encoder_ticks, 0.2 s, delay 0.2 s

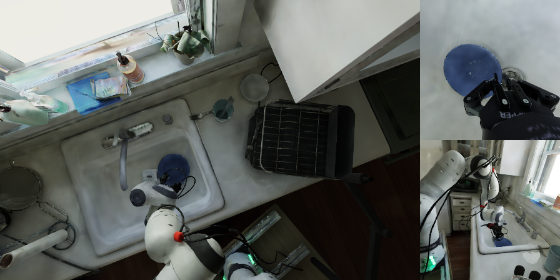R joints 7 40 -3 -123 -27 163 21, 536 34 -127, 2 -16 -99, -18 97 -16, 22. Camera 438 -192 1151, 9 -8 -99, -64 -77 0
2127,2504,2015,645,1745,3902,2289,22

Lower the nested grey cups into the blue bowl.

2110,2432,2036,613,1762,3866,2266,35
